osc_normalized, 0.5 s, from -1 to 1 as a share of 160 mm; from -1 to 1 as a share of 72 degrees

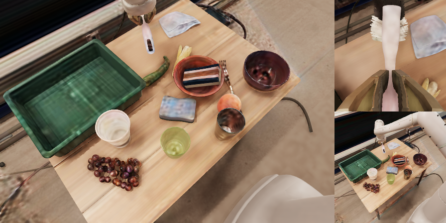R 775 -77 126, 24 -25 -94, -51 -86 10, 21. Camera 297 271 618, 33 -31 -89, -69 -72 -1

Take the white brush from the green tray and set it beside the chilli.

[0.008, -0.021, -0.355, -0.013, -0.043, -0.128, 1.00]
